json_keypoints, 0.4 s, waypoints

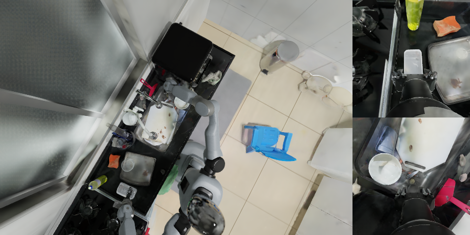R 531 -532 110, 12 0 -99, 84 53 10, 50. L 405 374 136, 25 2 -97, 7 -100 0, 94. Camera 310 -274 1572, 4 -7 -100, -87 -50 0
{"right": {"points": [517.1, -531.9, 229.3, 501.9, -550.3, 106.6, 560.9, -513.0, 113.8]}, "left": {"points": [375.1, 371.3, 252.4, 409.4, 316.8, 136.2, 401.3, 430.5, 136.4]}}

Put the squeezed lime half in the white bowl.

{"right": {"points": [517.6, -522.6, 177.1, 502.2, -541.1, 54.3, 562.1, -503.1, 61.8]}, "left": {"points": [367.8, 372.1, 303.8, 402.0, 318.2, 187.5, 393.9, 431.0, 187.8]}}
